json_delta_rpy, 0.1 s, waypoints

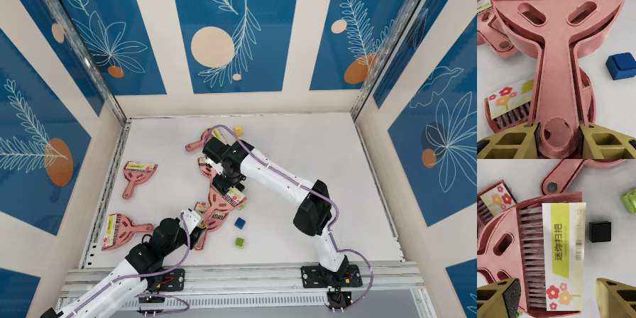R 286 45 157, 15 14 -98, 71 -70 1, 53. L 177 146 74, 62 -58 -53, -68 -73 -1, 23. Camera -140 6 974, 55 0 -84, -2 -100 -1

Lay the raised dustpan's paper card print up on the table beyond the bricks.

{"right": {"position": {"x": 6.6, "y": -3.5, "z": -38.8}, "rotation": {"roll": 3.1, "pitch": 3.1, "yaw": -0.3}, "grip": 0.58}, "left": {"position": {"x": -0.5, "y": 0.7, "z": -1.2}, "rotation": {"roll": -0.2, "pitch": 0.0, "yaw": 0.0}, "grip": 0.00}}
